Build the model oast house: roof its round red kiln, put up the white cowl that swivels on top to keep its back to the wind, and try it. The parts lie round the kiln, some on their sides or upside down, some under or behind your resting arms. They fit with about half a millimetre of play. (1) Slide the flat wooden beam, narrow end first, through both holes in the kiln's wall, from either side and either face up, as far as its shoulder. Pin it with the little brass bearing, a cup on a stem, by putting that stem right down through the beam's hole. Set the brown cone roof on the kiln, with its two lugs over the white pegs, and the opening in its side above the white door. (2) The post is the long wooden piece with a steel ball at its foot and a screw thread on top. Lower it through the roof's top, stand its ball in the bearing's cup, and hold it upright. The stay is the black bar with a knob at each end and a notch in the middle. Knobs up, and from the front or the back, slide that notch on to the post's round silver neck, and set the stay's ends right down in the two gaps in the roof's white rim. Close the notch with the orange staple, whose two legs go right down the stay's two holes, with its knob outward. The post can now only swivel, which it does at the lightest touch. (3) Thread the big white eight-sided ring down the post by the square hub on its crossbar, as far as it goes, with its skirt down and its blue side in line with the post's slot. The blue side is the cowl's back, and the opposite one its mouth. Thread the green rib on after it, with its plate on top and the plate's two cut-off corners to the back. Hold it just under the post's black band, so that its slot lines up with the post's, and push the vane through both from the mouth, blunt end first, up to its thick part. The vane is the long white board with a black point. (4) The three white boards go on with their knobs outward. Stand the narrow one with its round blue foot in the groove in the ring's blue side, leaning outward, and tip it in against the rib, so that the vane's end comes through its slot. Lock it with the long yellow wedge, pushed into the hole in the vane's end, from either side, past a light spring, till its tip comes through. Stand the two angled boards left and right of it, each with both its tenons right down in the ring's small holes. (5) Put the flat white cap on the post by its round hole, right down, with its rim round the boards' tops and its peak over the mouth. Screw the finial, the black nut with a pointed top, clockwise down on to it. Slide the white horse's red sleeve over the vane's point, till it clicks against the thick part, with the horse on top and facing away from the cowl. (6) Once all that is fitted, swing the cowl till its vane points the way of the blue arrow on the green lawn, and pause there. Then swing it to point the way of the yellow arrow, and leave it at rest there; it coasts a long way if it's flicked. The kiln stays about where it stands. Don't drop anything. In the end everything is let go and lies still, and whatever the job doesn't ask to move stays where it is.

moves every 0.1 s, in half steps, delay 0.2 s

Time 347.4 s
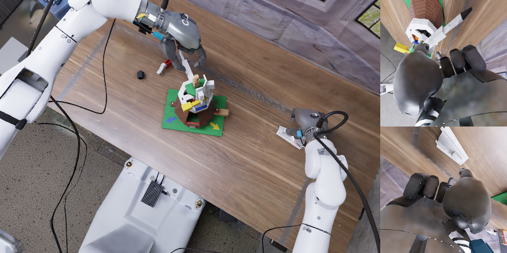C577 R591716301504600499454501411027e548648185 L498672335513593466594500535026e400634296

hold
R496502501
hold
hold
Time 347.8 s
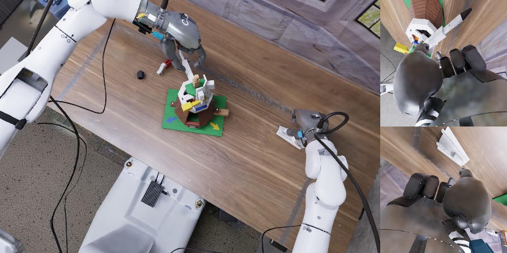C577 R591716301504600498453500412027e548648186 L498671335513593466594500535026e400635296

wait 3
R503530497 L501514494
R507552496 L500526490499498498500
R507564489 L499536485
R506544491 L496528489498496500500
R505534495 L500518492
R505530497 L499514496
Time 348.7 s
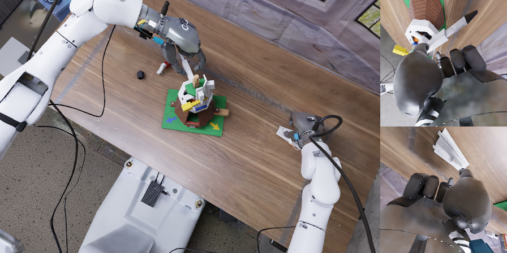C577 R592726300504600498453500412027e547650188 L498676333514593466593499536026e398638295

R503530497 L499514496
R503524497 L499510496
R503518497 L499510496
R503516497 L499510498
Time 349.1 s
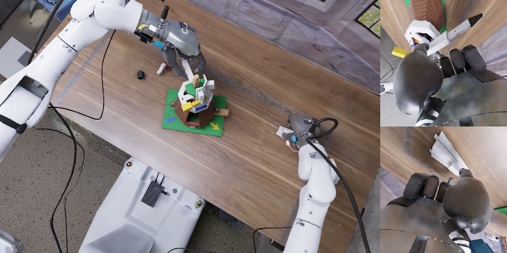C577 R592731300504600498453500412027e545651189 L498678333515593466593499537026e397640295

R503512497 L499508498
R502512499 L501510496
R502512499 L501512496
R502514499 L501514494
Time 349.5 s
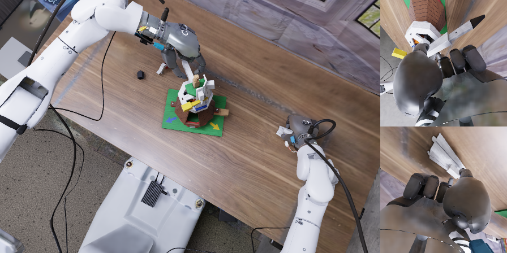C577 R592733300504600498453500412027e545651190 L498679332515593466593499537026e396641294

R502510499500500500471 L501510496500500500472
R502504499500500500471 L499506496500500500472
R502500499500500500491 L499504498500500500489
R502500499500500500491 L498504500500500500489
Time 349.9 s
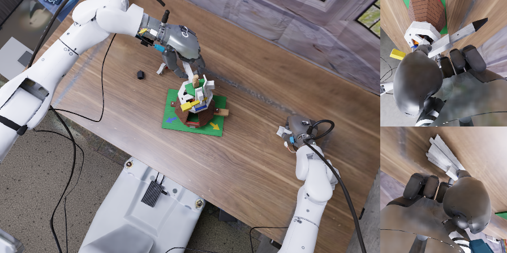C577 R592735300504600498453500412012e544652191 L499680332515593466593498537013e396642294

R502500499500500500491 L498504500500500500489
L498504500
L498504500
L498504500
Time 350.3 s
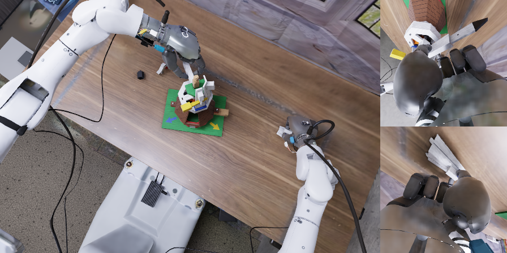C577 R593735300504600498453500412012e545652189 L499680332516593466593498537013e394644293

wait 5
R491474494503502503491 L495502497500486502490
R480446487505504503491 L491502494500472502490
R462450477513506507491 L487502487500474500490
R442470468520508513491 L489500487500478498490
R434490458517508514491 L490500490500480498490
